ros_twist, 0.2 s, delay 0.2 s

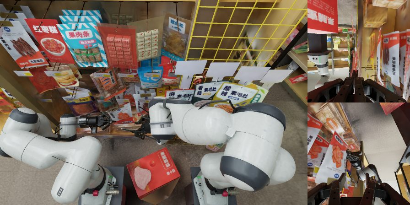R 261 115 714, 22 72 -66, -96 28 -2, 50. L 395 281 509, 6 -100 1, 100 5 -3, 1. Camera -152 18 1682, 51 -1 -86, 0 -100 1

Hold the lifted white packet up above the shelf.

right_twist: {linear: {x: -0.006, y: 0.006, z: -0.002}, angular: {x: 0.00, y: -0.01, z: 0.10}}
right_gripper: {position: 0.050}
left_twist: {linear: {x: -0.050, y: 0.009, z: 0.083}, angular: {x: -0.03, y: 0.00, z: -0.11}}
left_gripper: {position: 0.000}
